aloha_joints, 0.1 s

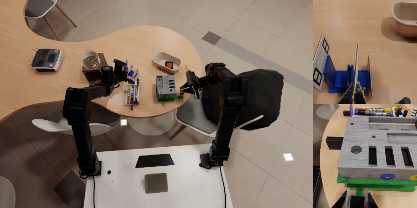R joints -5 119 86 -61 -62 -96, 384 -186 93, 1 88 -48, 100 -3 -4, 20. L joints -13 120 71 24 18 9, 544 135 83, 76 -48 -44, -53 -85 1, 1. Camera -139 -7 927, 47 -2 -88, -7 -100 -1
[-0.228, 2.098, 1.234, 0.411, 0.315, 0.162, 0.02, -0.084, 2.080, 1.494, -1.067, -1.077, -1.668, 0.22]

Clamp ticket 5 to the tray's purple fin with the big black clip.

[-0.202, 2.023, 1.139, 0.417, 0.444, 0.240, 0.00, -0.083, 2.009, 1.548, -1.194, -1.094, -1.666, 0.00]
